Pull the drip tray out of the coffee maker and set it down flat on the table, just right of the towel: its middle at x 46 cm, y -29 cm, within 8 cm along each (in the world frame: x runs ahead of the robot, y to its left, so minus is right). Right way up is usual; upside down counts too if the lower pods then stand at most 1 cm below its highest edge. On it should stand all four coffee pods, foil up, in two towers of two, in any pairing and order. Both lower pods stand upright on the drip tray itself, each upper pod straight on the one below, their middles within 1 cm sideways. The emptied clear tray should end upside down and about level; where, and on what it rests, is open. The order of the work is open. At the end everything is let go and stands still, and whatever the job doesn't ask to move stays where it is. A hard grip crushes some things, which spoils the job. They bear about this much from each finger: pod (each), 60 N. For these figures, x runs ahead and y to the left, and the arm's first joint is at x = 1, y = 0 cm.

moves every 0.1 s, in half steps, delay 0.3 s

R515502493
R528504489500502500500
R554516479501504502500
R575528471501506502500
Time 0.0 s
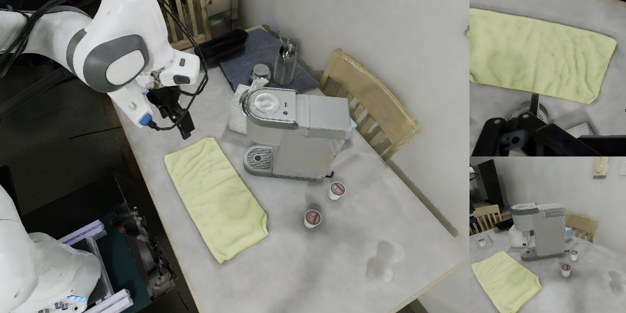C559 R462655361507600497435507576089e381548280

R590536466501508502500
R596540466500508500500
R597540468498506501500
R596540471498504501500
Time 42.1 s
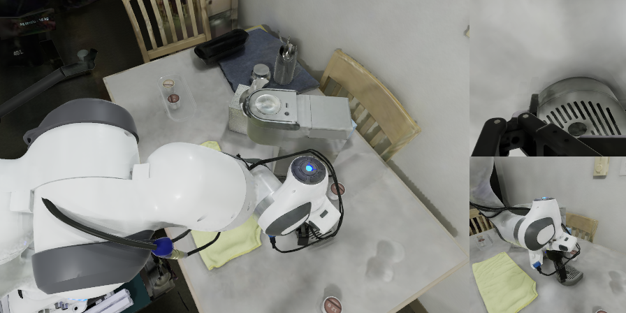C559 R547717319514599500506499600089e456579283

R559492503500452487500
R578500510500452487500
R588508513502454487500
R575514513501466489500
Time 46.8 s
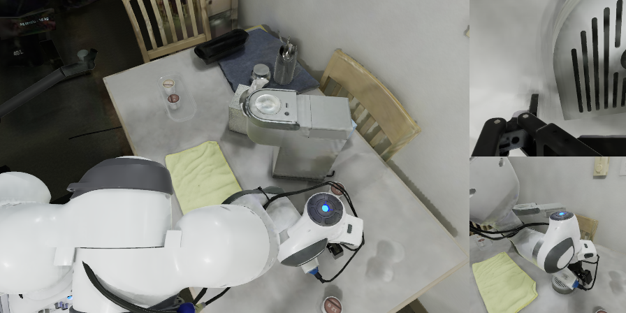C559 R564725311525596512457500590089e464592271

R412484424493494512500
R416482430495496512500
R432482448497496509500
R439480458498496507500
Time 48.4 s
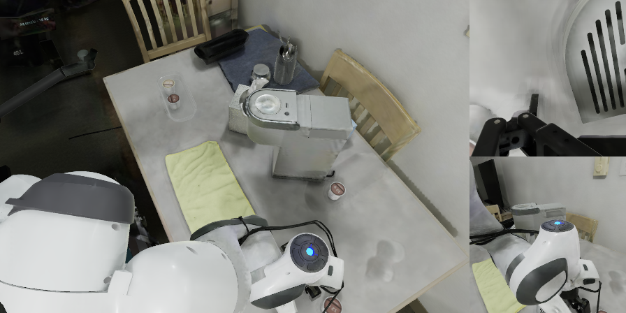C559 R542725285513599506454501589089e454581260

R477484494
R477484494
R480484496
R487488498
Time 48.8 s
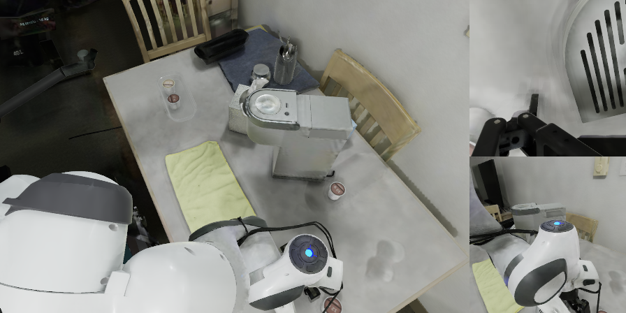C559 R542725285513599506454500589089e454581260

R494492500
hold
hold
R504504501
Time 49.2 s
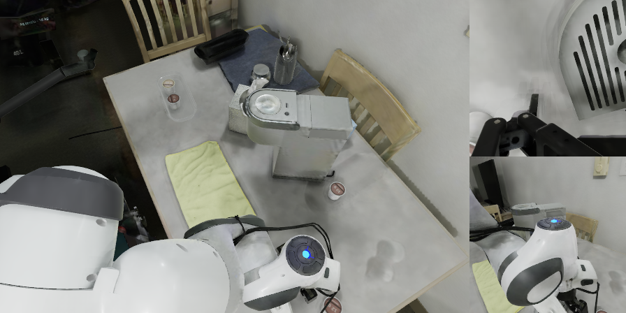C559 R539723284512599506454500589089e452578260

R504504501
R504504501
R504504501
R505504503
R505504503
R505504503
R505504503
R512482505
R517462507
R526436509
R528414504
R534408488495506506500
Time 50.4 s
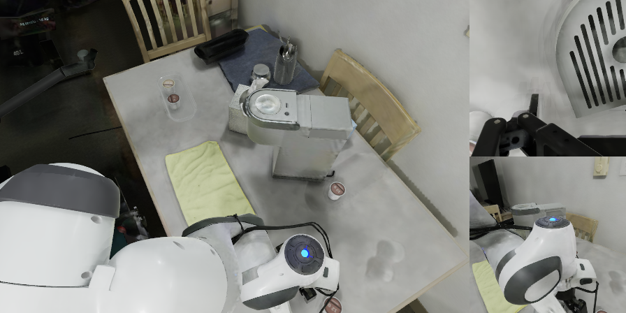C559 R539722285512599507454500589089e451577260

R535408472494514508500
R542424452493526511485
R546440438494536514485
R549456427493544517488
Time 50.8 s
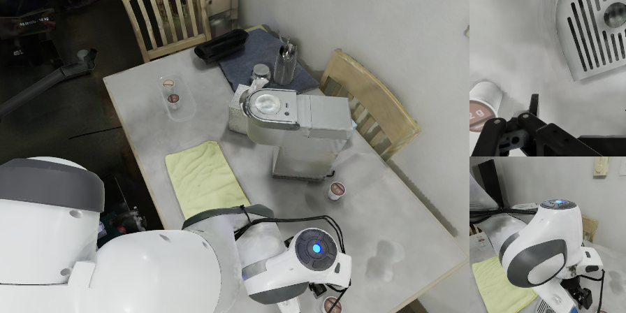C559 R545711285513599508456499590089e448574261

R551468422493548517500
R539482444493536512500
R540494454495536512500
R538500461496536514500
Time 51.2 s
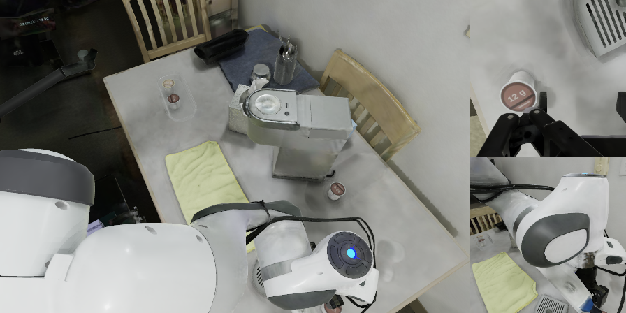C559 R550703277509599504470498595074e447573261

R537502464496534514500
R536510466495528512500
R531518472497522509500
R526524477496518507500
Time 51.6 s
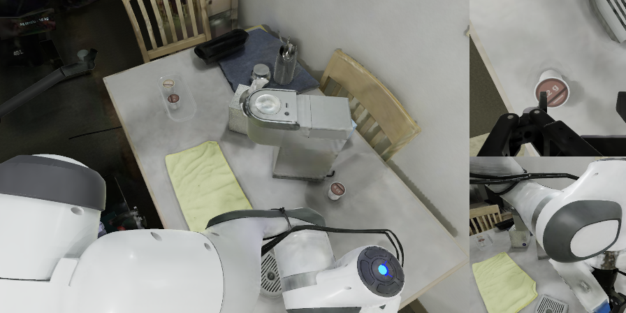C559 R555700269505600502486499599074e449575261

R521520485496514507500
R514520491495510506500
R511520495495506506500
R507520496495506506500
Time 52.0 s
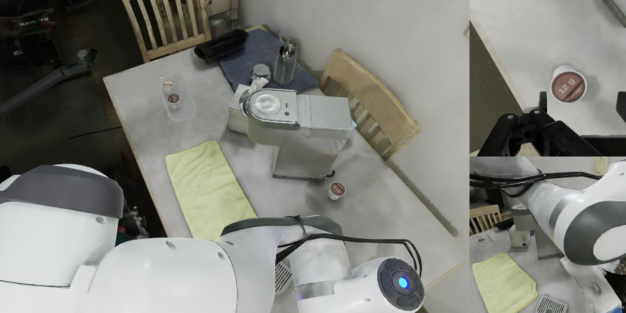C559 R558702265502600502495498600074e452579260

R506522494495506506500
R506524494495506504500
R506518494495506504500
R507514496495504504500
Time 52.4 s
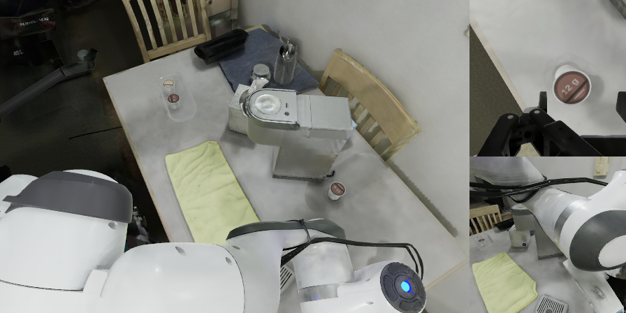C559 R559705264502600502496498600074e454581260

R509508495494504502500
R509504495494504502500
R508504493494504502500
R508504493494504502500
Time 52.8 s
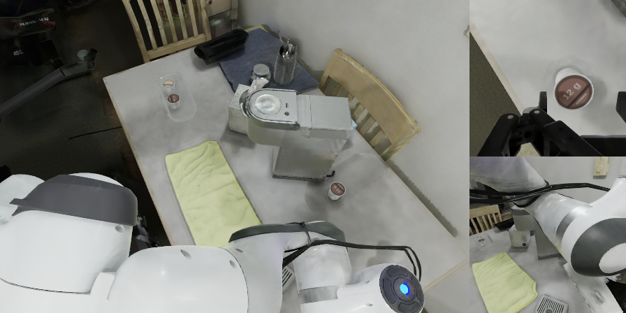C559 R559707264501600502497498600074e455582260

R507504496494504502500
R503504497
hold
R499500496
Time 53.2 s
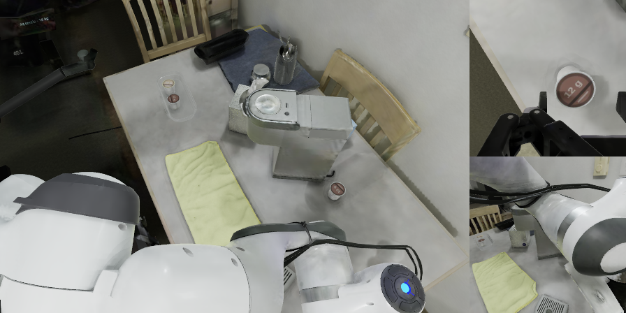C559 R560707264501600501498499600074e455582260

R496500495
R497498497
hold
hold
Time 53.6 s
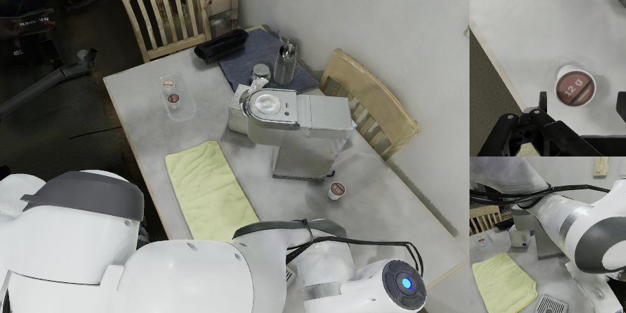C559 R560707264500600500499500600074e456583261

hold
R498512501
R498522499
R498526499
R499530498
R502528499
R506524500
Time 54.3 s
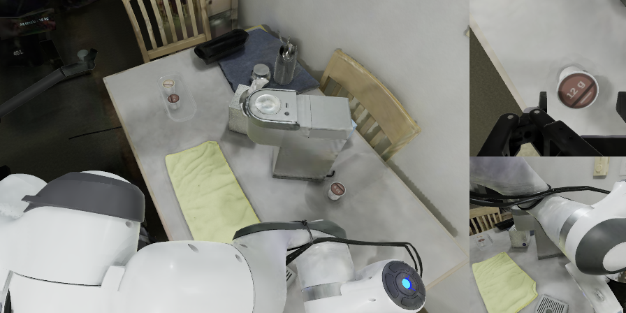C559 R560708263499600499499501600074e456584261

R509524501
R511520503
R513518502501500496490
R513518502501500496490
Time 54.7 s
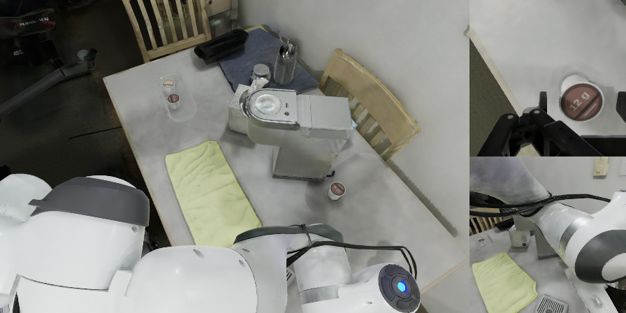C559 R558712263498600499499501600074e457585261

R513514502501500496492
R513510502
R513506502
R511504503
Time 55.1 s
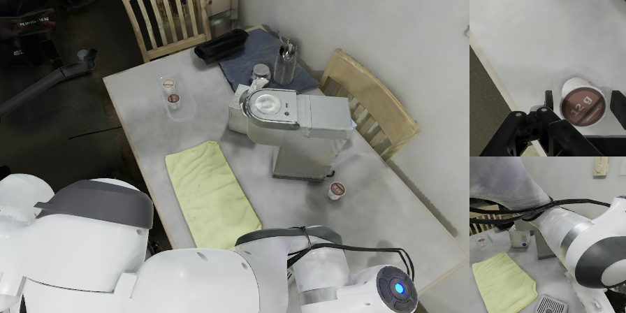C559 R558714263498600500499500600064e458586260

R511504503
R511504501
R509504501
R504502501
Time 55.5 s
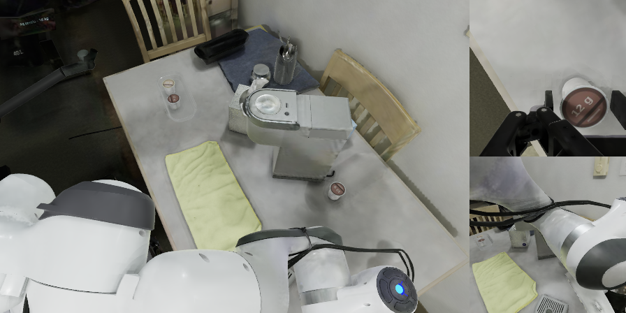C559 R558715263498600500499500600064e458587260

hold
hold
hold
hold
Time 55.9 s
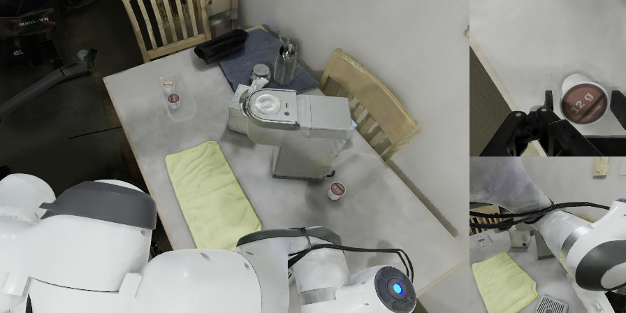C559 R560715263499600500499500600064e459587261

R498500501500500500460
R498500501500500500460
R498500501500500500460
R498500501500500500460
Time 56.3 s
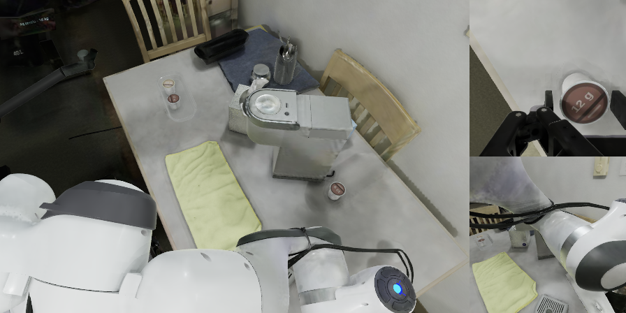C559 R560715263500600500499500600062e459587261

R498500501500500500460
R498500501500500500460
R498500501500500500460
hold
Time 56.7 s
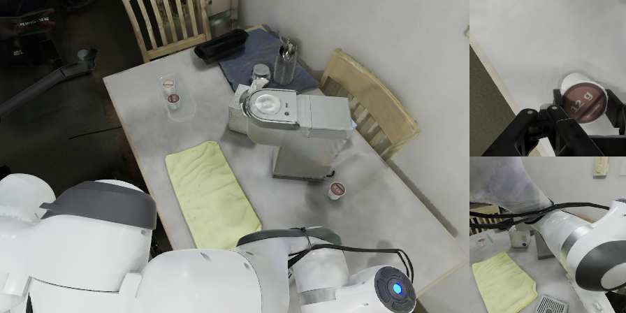C559 R560715263500600500499500600048e459587261

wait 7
R498478501
R498456501
R491428505
R482406510
R456408526501494504490
R431416540502488506490
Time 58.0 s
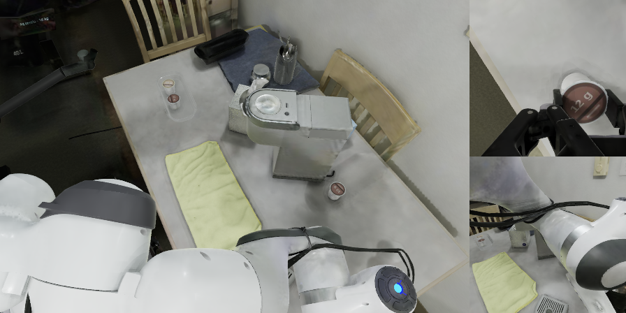C559 R561714263501600499499501600048e458586261

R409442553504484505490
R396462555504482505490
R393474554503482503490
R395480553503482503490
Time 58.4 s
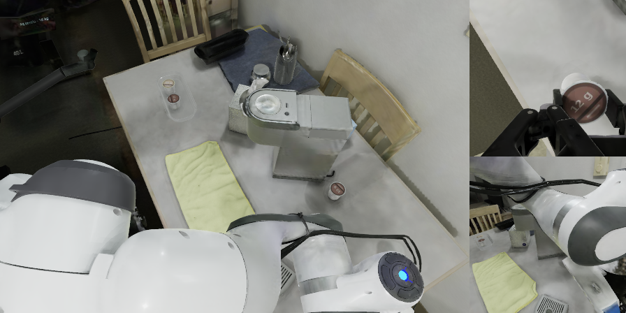C559 R559703266502600498497502600048e454579263

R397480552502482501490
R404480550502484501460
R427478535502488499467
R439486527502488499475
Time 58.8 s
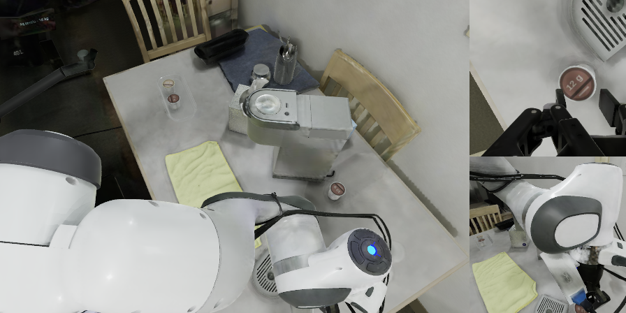C559 R544701276500600499489501599034e446570267

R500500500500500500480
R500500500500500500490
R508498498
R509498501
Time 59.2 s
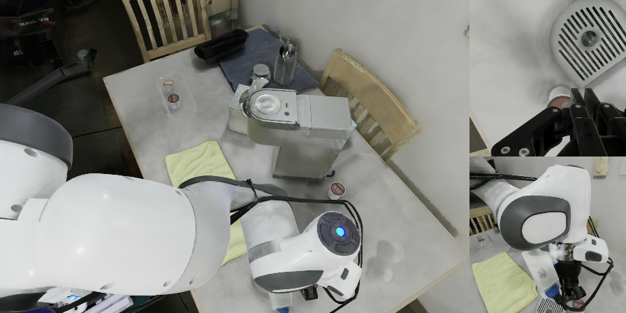C559 R536701280500600498485502599006e442566269

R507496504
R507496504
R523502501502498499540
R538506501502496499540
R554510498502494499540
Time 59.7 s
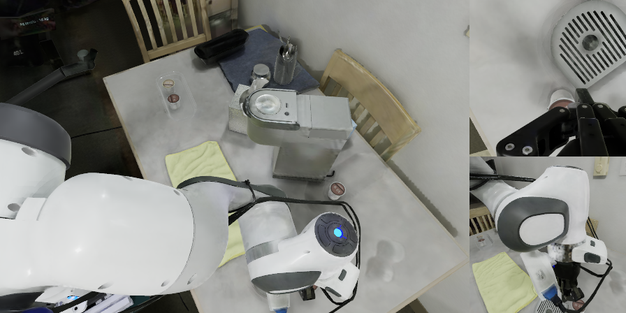C559 R536701280499600498485502599000e442566269

R563514495502492499540
R563520493502492501540
R560526492502490501540
R548534494501492504540
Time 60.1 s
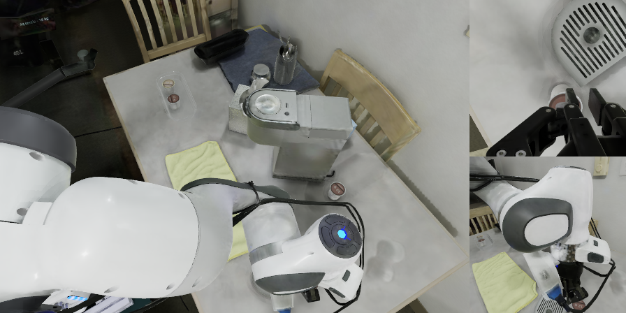C559 R539702280501600499485501599025e443567269

R536538495501492504531
R524530497499494504522
R518526497499494504514
R516522497499494502505
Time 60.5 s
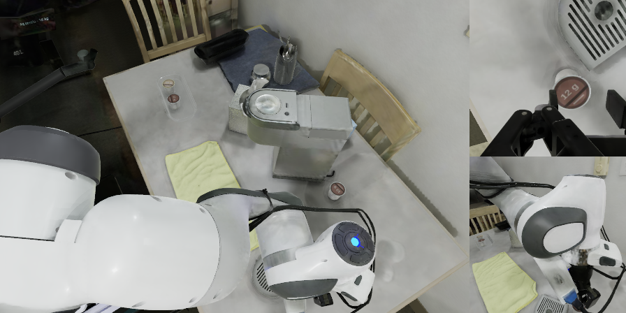C559 R545706279502600500484500599060e448572267

R515520495
R513516496
R516516497498496501488
R516518497500496500488
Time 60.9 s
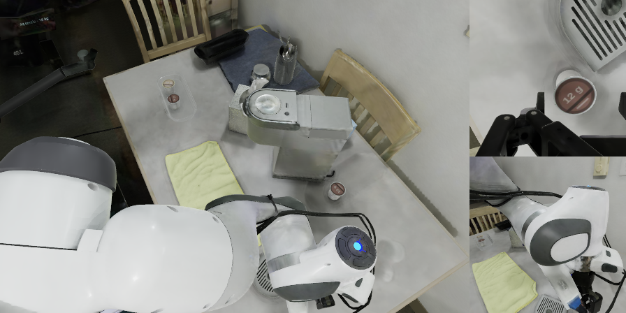C559 R546710279500600501483499599078e451575266

R516520497500496500490
R516520497
R516514497
R516508499
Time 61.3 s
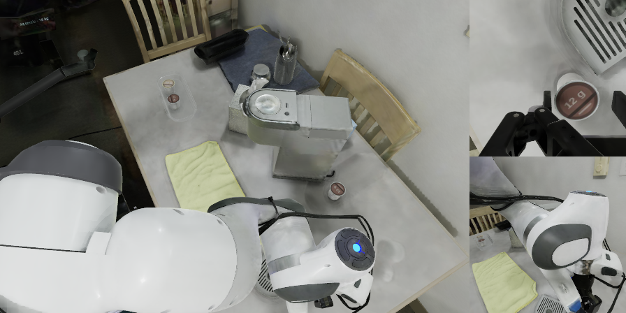C559 R546712279500600501483499599066e452576266

R516504499
R516500499
R514500498
R508502498
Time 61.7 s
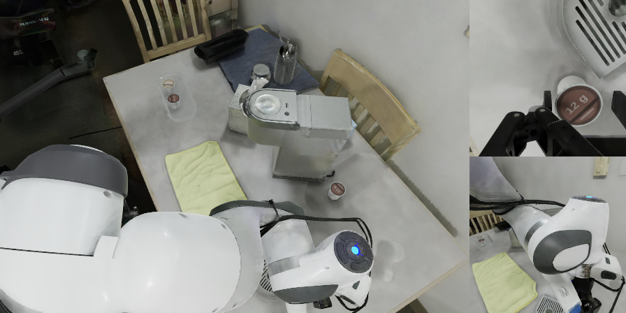C559 R546714279500600501483499598066e453578266

R501502498
hold
R496500499
R496498499
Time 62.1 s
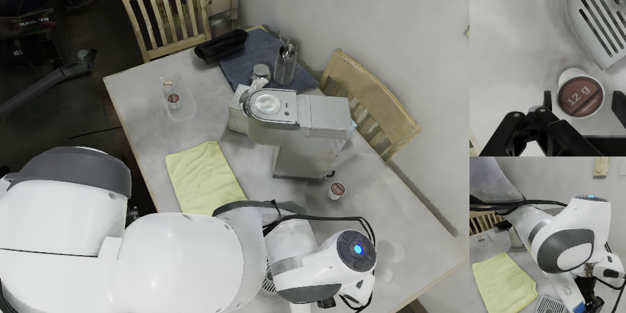C559 R548714279501600501482499598066e454579266

R496498499
R498498499
hold
hold
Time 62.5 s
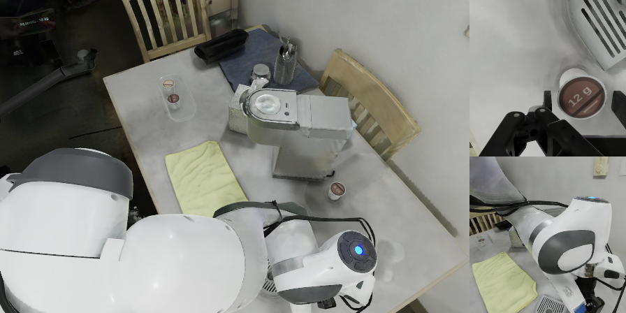C559 R548715279500600501481499598066e454579266

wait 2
R496498499
R493498496
R491498497500500500492
R488498495500500500492
R488498495500500500494
R488498495
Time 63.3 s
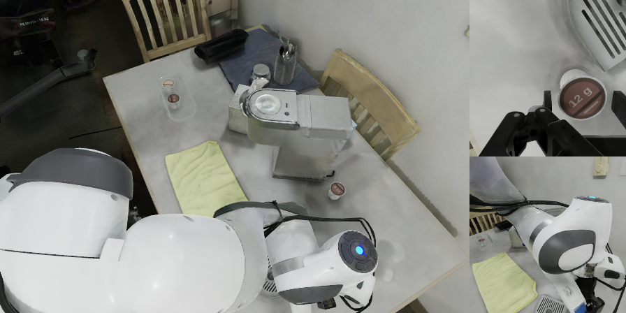C559 R548715278500600501481499598065e454579266

R488498495
R489498497
R489498497
R491496497
R493494498
R495494497
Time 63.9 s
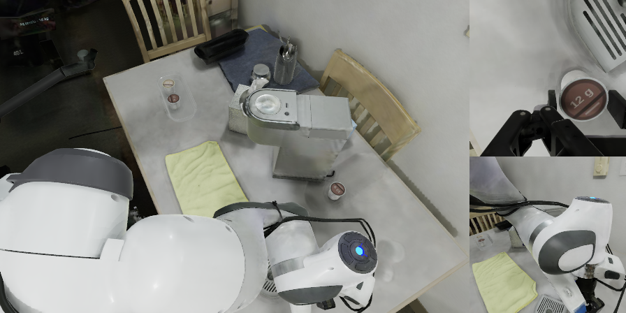C559 R548715278499600500481499598058e454579266

R498494499
hold
R503500503
R504502505
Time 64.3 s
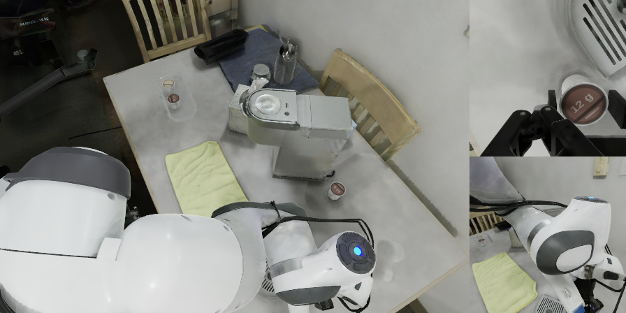C559 R547715278499600500481500598058e454578266

R504502505
R503502503
R503502503
R503502503
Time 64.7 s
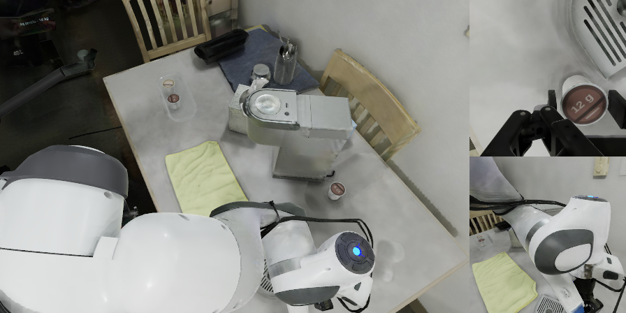C559 R546714277499600500481500598058e453578266

R503502503
R503502503
R503502503500500500460
R503502503500500500460
R502502501500500500460
R502504501500500500460
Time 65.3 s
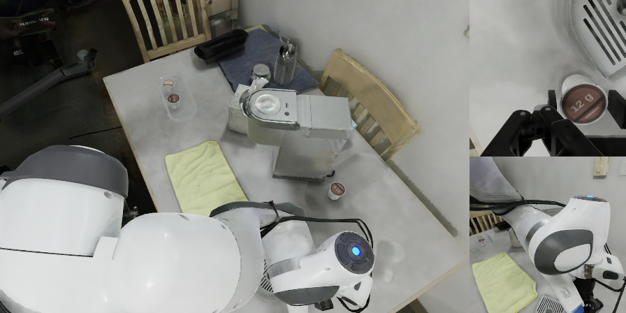C559 R547714277500600500481500598057e453578266

R502504501500500500460
R502504501500500500460
R502500501
R502496501
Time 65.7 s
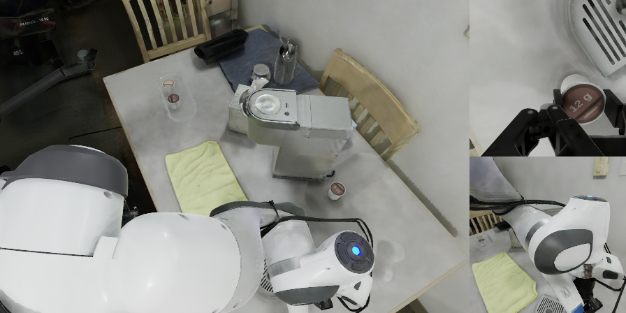C559 R547714278500600500481500598047e453577266

R502492501
R502490499
R502490499
R502490499
R501490498
R501490498
R501490498
R501490498
R499492498
R498496499
R496500499
R496502499
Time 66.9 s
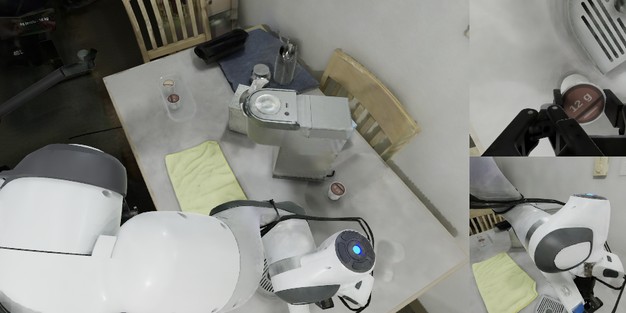C559 R547713278500600500481500598047e453577266

R496502499
R496502499
hold
hold
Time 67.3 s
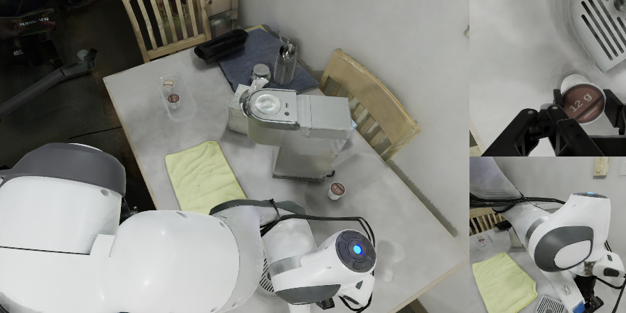C559 R547713278501600500481500598047e453577266

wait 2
R500482500
R500466500
R500448500
R499438498
R492440500
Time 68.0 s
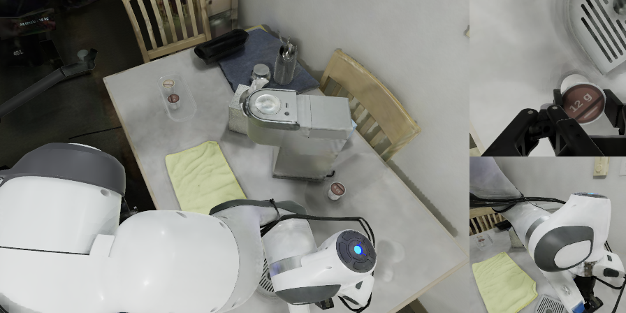C559 R547712278500600500481500598047e452576266

R484448503
R469468507
R455486510
R445498511
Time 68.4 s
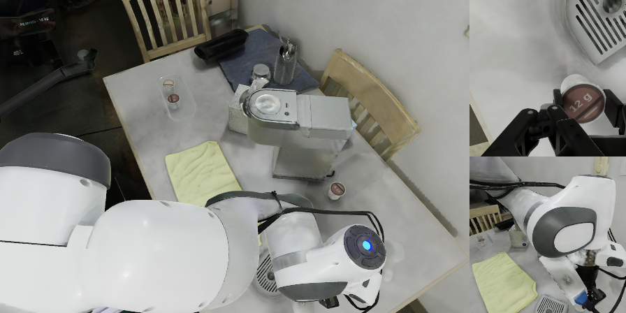C559 R547704278500600501481499598047e449573267

R443502511
R445500513
R448498514
R452502513500502494490
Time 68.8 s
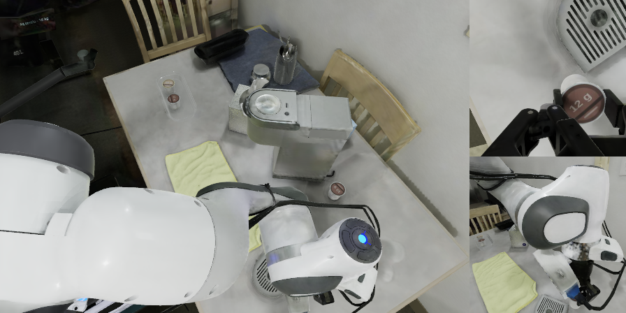C559 R543702280498600500480499598047e446570268

R459504510500502494490
R469504507500504494490
R478508505500504494490
R489510504500504494490
